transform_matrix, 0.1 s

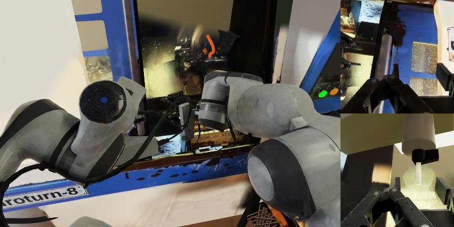R 572 227 281, 32 88 -34, 35 22 91, 53. L 306 287 440, 54 22 -81, -48 87 -8, 56. Camera -122 53 966, 69 15 -71, 21 -98 0
right matrix: -0.878 0.353 0.324 0.572 0.413 0.217 0.884 0.227 0.242 0.910 -0.336 0.281; gripper: 0.053
left matrix: -0.689 -0.481 0.542 0.306 -0.433 0.873 0.225 0.287 -0.581 -0.080 -0.810 0.440; gripper: 0.056

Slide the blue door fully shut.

right matrix: -0.887 0.342 0.310 0.535 0.407 0.263 0.875 0.182 0.218 0.902 -0.373 0.290
left gripper: 0.055
